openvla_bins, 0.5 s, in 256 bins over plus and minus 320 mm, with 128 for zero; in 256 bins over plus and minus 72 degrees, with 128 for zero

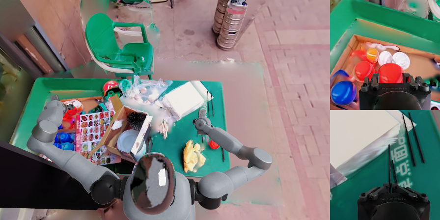R 247 83 1481, 9 -1 100, 99 12 -9, 5. L -700 -10 1464, -18 -1 98, 92 -35 17, 54. Camera 1417, -1 -46 -89

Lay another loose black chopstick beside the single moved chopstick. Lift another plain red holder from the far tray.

144 146 136 128 120 115 0 152 114 83 129 137 146 31
